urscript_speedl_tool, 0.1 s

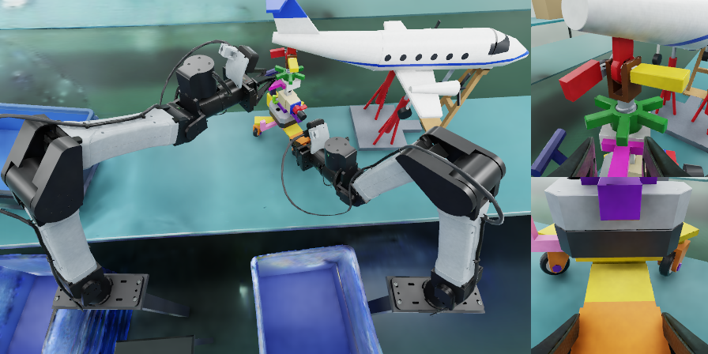R 98 652 496, -46 27 84, 88 0 48, 50. L -3 457 537, 77 10 63, 63 1 -78, 31. Camera 714, -1 87 49, 100 1 0

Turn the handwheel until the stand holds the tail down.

speedl(in_tool([0.000, 0.000, 0.000, 0.00, 0.00, 0.00]), a=5) # right
rq_move(157) # right
speedl(in_tool([-0.008, 0.001, 0.002, 0.02, -0.02, -0.02]), a=5) # left
rq_move(173) # left
